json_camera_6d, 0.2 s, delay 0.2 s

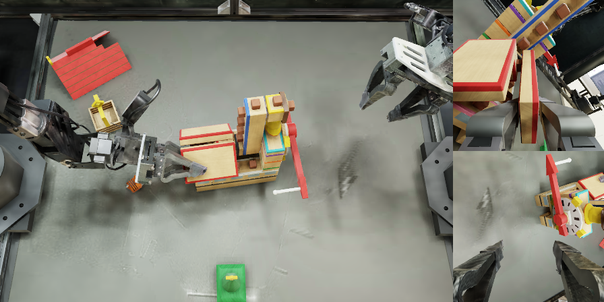R 241 -66 696, -48 43 77, -88 -30 -38, 53. L -47 28 782, 98 12 14, 10 30 -95, 15. Camera 839, 0 -38 -92
{"right": {"position": [0.241, -0.066, 0.696], "rotation": [-0.067, 0.851, -0.521, -0.877, -0.299, -0.375], "gripper": 0.053}, "left": {"position": [-0.047, 0.028, 0.782], "rotation": [0.152, -0.948, -0.280, 0.099, 0.296, -0.950], "gripper": 0.015}}

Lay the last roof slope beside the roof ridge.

{"right": {"position": [0.241, -0.066, 0.696], "rotation": [-0.068, 0.851, -0.521, -0.877, -0.300, -0.375], "gripper": 0.054}, "left": {"position": [-0.048, 0.026, 0.785], "rotation": [0.152, -0.948, -0.281, 0.097, 0.297, -0.950], "gripper": 0.000}}
